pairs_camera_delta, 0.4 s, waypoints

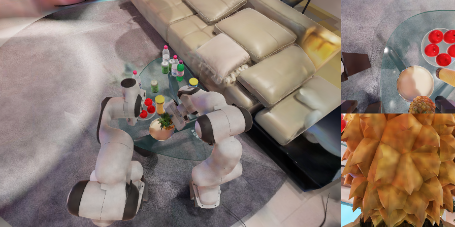R -31 51 1177, -83 54 12, 51 83 -22, 47. L -187 2 1039, 1 50 86, 26 -83 48, 78. Camera 1268, 0 -51 -86

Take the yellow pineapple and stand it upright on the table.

R: position x=-74 y=+3 z=-21 rotation rx=-11.6 ry=-1.5 rz=+13.0 grip=-11 | L: position x=+20 y=-11 z=-14 rotation rx=-0.7 ry=-9.0 rz=-15.3
